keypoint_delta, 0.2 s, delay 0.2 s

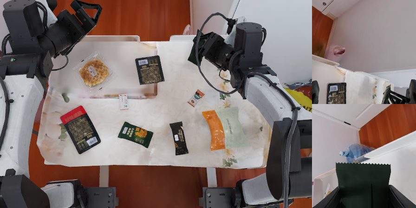R 127 739 430, -49 55 68, 68 73 -10, 47. L -176 607 420, 44 48 76, 65 -75 9, 98. Camera 864, -1 95 32, 100 1 0

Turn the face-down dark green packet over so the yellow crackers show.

R492476472475438492426456493 L530541503515440485590483479
